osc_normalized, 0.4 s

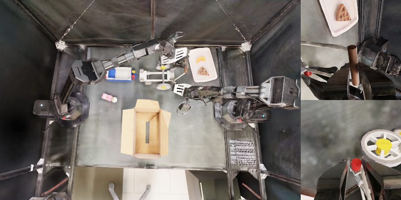R 135 -133 55, 35 44 -83, 2 88 48, 16. L 209 -169 183, -9 -71 -70, -2 -70 72, 11. Camera -144 -1 987, 21 1 -98, 2 -100 -1

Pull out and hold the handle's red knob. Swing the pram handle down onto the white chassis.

[0.001, 0.001, 0.000, 0.000, 0.000, 0.000, 1.00, -0.015, 0.018, 0.011, 0.020, 0.000, -0.010, 1.00]
